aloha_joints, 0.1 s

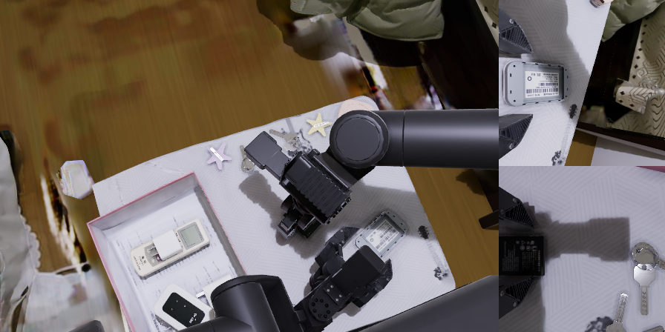R joints -53 -34 88 -92 -120 49 -59, 306 -93 10, 0 1 -100, 48 -88 -1, 59. L joints -29 21 -96 -98 38 20 25, 210 -194 20, 34 -73 -60, -91 -42 0, 75. Camera 159 55 905, 29 -9 -95, -29 -96 0
[-0.499, 0.370, -1.671, -1.704, 0.657, 0.352, 0.436, 0.69, -0.922, -0.591, 1.527, -1.613, -2.086, 0.861, -1.027, 0.55]

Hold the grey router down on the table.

[-0.499, 0.367, -1.670, -1.701, 0.665, 0.364, 0.435, 0.53, -0.917, -0.587, 1.531, -1.602, -2.075, 0.860, -1.015, 0.55]
